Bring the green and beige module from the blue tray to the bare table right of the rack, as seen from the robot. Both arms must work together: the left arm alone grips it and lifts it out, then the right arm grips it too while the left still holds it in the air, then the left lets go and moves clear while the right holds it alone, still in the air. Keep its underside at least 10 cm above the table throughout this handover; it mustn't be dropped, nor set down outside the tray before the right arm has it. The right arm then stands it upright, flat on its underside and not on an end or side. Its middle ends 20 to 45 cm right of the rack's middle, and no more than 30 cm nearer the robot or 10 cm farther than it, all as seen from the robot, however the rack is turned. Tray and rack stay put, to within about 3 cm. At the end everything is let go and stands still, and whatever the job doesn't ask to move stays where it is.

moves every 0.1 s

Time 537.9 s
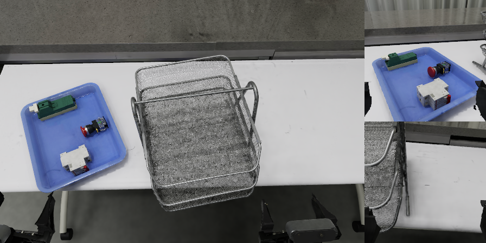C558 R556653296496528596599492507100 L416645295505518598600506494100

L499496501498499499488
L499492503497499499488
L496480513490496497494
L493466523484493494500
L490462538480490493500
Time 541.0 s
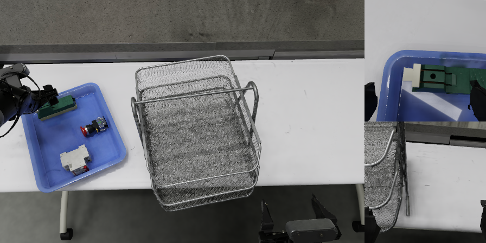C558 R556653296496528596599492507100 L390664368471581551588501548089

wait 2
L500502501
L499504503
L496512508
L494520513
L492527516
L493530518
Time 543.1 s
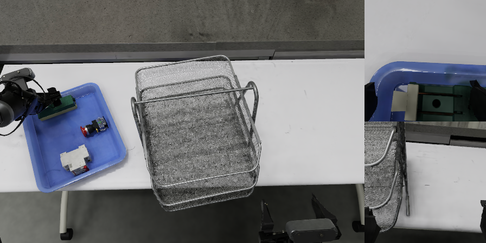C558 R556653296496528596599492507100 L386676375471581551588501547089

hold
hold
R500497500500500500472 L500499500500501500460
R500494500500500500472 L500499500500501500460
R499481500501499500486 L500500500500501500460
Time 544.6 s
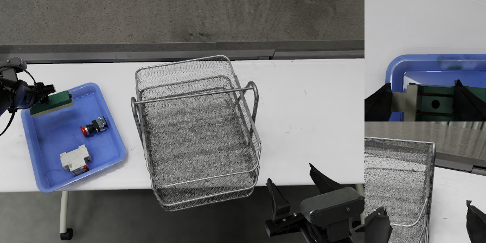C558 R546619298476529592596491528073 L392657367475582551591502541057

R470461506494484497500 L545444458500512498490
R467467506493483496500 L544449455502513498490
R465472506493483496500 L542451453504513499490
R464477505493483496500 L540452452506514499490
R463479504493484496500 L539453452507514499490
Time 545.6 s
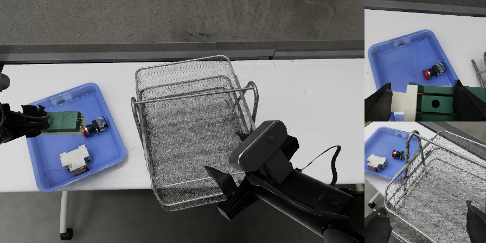C558 R514607301445557562571491570073 L423613324501569573600496502057

R459495497493486492500 L552468461508525498490
R459498496493486491500 L564483474502528500490
R459499495493487491500 L573495487497529502490
R463500494494488491500 L574508500493526504490
R466501494495490492500 L572519508490523506490
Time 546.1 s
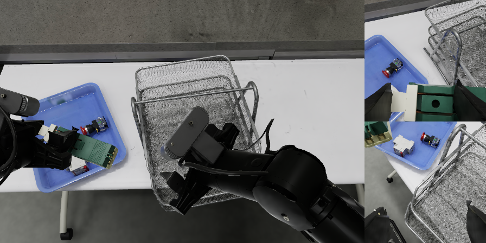C558 R495612301445572542555493583073 L447606312526568568594498465057

R475499494497492494500 L560524511490517506490
R483496495498494496500 L549523510492512505490
R493492495500496498500 L533516509495507503490
R499489495 L524510508497504501490
R503486495 L516507508
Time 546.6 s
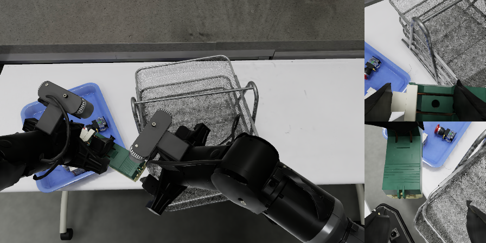C558 R487616300448578535549494587073 L459612313531576558588501453057

R506485496 L513505508
R506485496 L512505508
R507485496 L512505508
R507485496 L512505508
R506486496 L512505508
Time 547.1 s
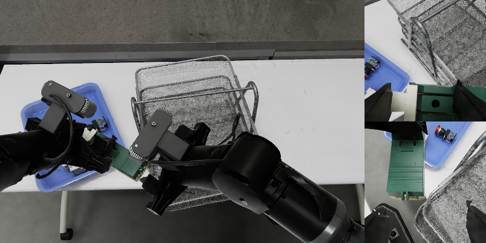C558 R487614300447577535548493587073 L460613314530576557588501452057

R505489497 L510503507
R503494498 L507500505
R501498500 L504498502
L502498501
hold
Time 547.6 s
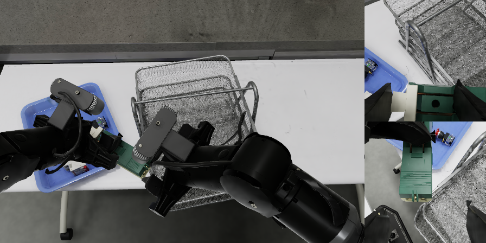C558 R488612299446576536548493587073 L462614315531576557588500452057

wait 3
R498501501
R497503501
R490509504499501499500
R482514507
R477519510
R475519511
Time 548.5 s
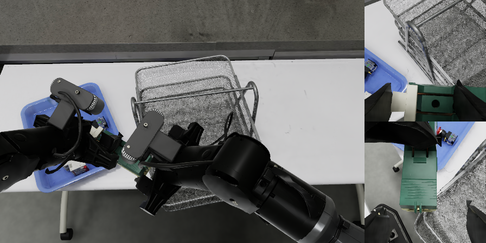C558 R483616301448577535548492588073 L462613315531576557588500452057

R479516509
R484514507
R490510504
R494507502
R497506501
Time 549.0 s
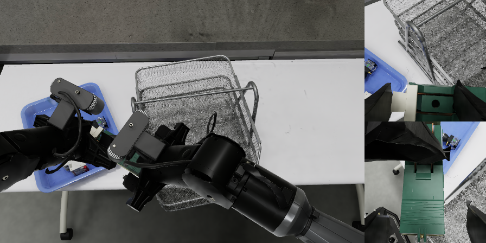C558 R478619303447577536548492587073 L462613315531576557588500452057

R498505501
R498504501
R499504501
R499504501
R499504500
R500503500
hold
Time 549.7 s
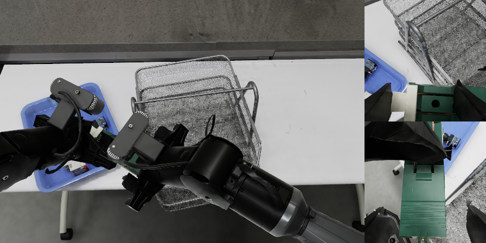C558 R478620303447577536548493587073 L462613315531576557588500452057

hold
hold
hold
R500499500500501500460
R500499500500501500460
R500499500500500500460
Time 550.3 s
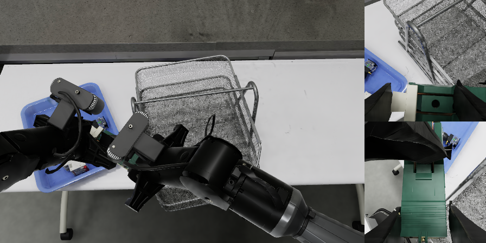C558 R478621303448577536549493587041 L462613315531576557588500452057

R500500500500500500460
R500499500500500500460
R500500500500500500460
hold
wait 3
L500501499500500501531
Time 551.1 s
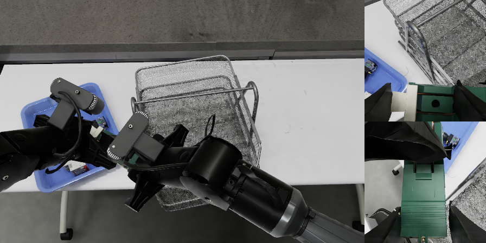C558 R478621303448577536549493587041 L462613315531576557588500452059

L500500500500500500531
L500501499500500500525
R500496500 L499504498499501501507
R500495500 L499504498
R500495500 L499504498
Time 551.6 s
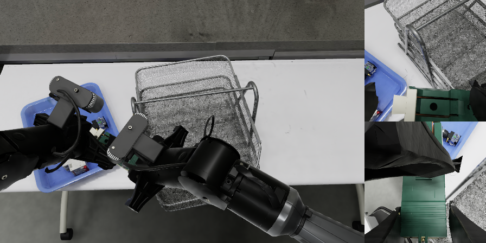C558 R478622303449578536549493587041 L463612316532575558588499452087

R500495500 L498504499
R500496500 L497502496
R500496500 L496499494
R500496500 L488490485499499501500
R500496500 L481480477
R502493502501500501490 L468474478503494498500
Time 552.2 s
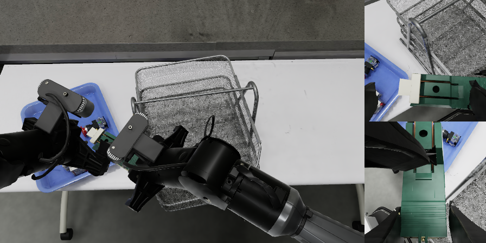C558 R478621303448578536549493587041 L459609311531576557588499453087

R504489504502501502490 L458471484506490496500
R516474510505502506490 L454475492507486496500
R527460518508504509490 L452481497507484497500
R541450525511507510490 L461489499505486498500
R549447527513509511490 L469494500504489499500
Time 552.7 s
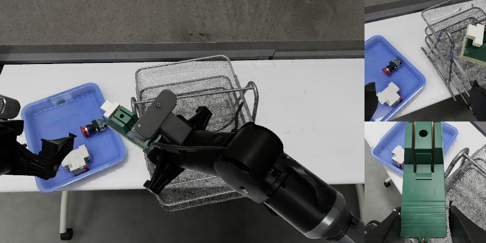C558 R488608310444569546555489583041 L442598307526566570595497468087

R556454528514511508490 L480499502502493500500
R560460529513512506490 L488502503500496501500
R564470530512514503490 L495503503
R566477531511516501490 L499504503
R567489531509517499490 L500504503
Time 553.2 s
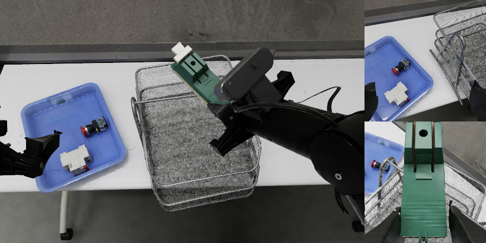C558 R517593322453555569572477566041 L438597307523565573596497473087

R568498532506518498490 L500504503
R568510533502517497490 L500504503
R568518534500517496490 L501504502
R567526533497515497490 L501503502
R566533534495515498490 L501503502
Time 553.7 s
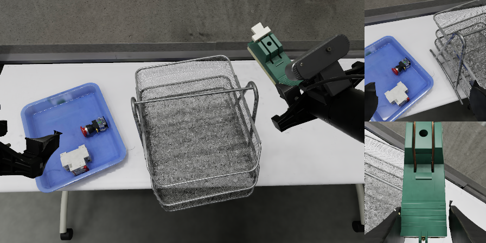C558 R548595333478555580583468545041 L438598307523565572596497472087

R566540533493513501490 L501502502
R565545531492512503490
R563549528492511505490
R561551525492510506490
R558556522492508508490
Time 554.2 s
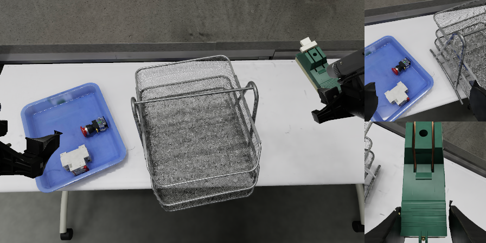C558 R576613342492565576589470534041 L438598307523565572596497472087

R555559519492507509490
R549563516492505511490
R544566513492505512490
R537570511492503514490
R531573510493502515490
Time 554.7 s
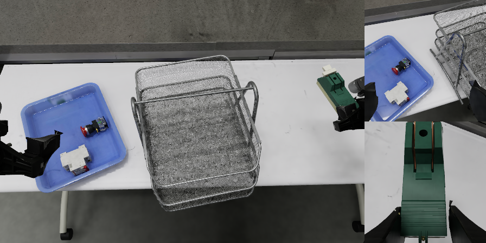C558 R598640348493574567593481531041 L438598307522565572596497472088

R521575508494501515490
R514576506495500515490
R503571504495499515490
R496566502496498514490
R490551500498499513490
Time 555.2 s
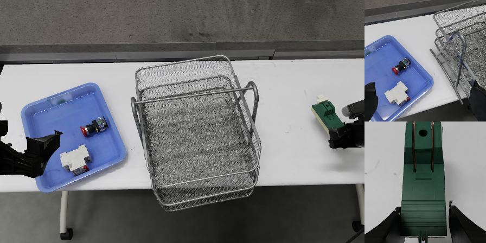C558 R607672350486580559594493532041 L438598307522565572596497472088

R486537499500499511490
R485519498501499510490
R483507498502499510490
R483500498502499510490
R482497498502499510490
